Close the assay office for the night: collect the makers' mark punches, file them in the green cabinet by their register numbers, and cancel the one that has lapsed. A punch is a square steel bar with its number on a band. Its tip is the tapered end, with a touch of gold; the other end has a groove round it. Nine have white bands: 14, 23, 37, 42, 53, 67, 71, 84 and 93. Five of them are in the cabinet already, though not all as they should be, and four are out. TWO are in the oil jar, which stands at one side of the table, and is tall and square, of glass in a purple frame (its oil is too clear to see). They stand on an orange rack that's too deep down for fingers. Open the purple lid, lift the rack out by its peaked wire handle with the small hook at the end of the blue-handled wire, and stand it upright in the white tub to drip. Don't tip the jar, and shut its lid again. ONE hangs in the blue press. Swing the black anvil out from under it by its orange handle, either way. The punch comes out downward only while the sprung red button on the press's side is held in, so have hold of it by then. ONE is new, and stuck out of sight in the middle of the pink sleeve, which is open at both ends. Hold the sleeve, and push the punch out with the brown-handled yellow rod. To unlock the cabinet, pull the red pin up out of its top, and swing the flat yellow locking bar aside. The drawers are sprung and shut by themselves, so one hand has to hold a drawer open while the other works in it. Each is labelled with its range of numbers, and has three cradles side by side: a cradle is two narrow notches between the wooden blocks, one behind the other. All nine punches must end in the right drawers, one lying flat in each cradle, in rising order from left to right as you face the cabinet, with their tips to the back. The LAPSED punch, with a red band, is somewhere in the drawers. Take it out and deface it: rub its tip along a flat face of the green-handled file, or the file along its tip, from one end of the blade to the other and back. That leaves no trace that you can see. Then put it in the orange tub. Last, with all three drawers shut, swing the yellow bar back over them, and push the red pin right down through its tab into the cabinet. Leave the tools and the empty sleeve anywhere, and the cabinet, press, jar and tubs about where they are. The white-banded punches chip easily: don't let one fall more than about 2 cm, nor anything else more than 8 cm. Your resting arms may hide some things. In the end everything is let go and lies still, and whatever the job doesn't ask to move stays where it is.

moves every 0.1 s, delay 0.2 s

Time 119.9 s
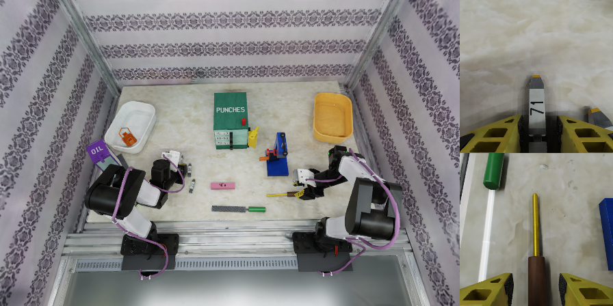C561 R551725336434575499498499600034 L439737371519557580597499478026

R497528509503499499500 L497473500499500501500
R497523509503499499500 L506475491497511502500
R496518507 L516482482495522503500
R496515503501499500500 L528487471494537505507
R496513498500498501500 L537487465495548505507
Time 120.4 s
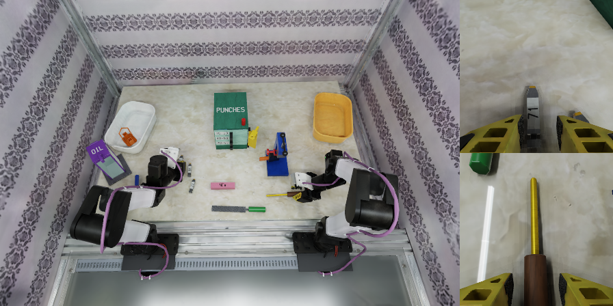C561 R551733336434575499499500600034 L440729369523558578596498473026

R497509497 L540488462497552506507
R497505499 L539489461500554506500
R497502501 L538492460501553505506
R497502501 L536493461502553503505
R497502500 L536493463501551500505
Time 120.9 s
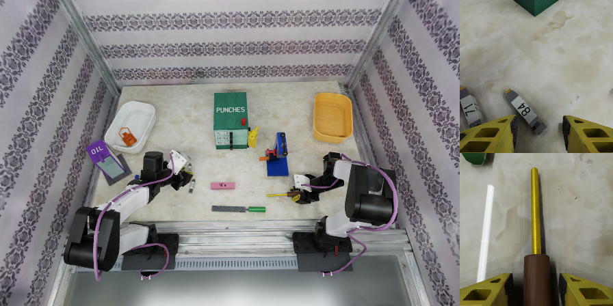C561 R551737336434575499499500600034 L451726357554567550569499428036

R497502500 L535495463500551498500
R497501500 L537498465499547496500
R497500500 L537501469498543494500
L530508484501528496500
L524513500504514499500
